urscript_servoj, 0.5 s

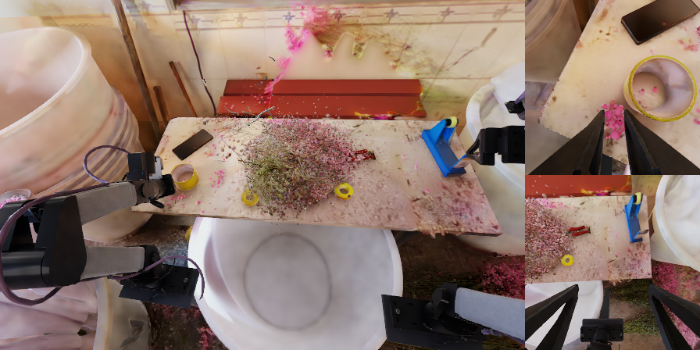R joints -13 75 92 -78 -6 -12, 282 -408 315, 48 -1 -88, 0 -100 1, 90. L joints 12 74 25 -6 -7 -10, 280 440 54, 53 24 -82, 41 -91 -1, 25. Camera -82 -2 725, 54 14 -83, 14 -99 -7
servoj([-0.2255, 1.3135, 1.5988, -1.3602, -0.0974, -0.2084]) # right
rq_move(0) # right
servoj([0.2040, 1.2944, 0.4304, -0.1005, -0.1281, -0.1800]) # left
rq_move(183) # left

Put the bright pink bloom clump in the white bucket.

servoj([-0.1095, 1.1069, 0.4833, -0.5248, -0.2234, -0.3395]) # left
rq_move(225) # left
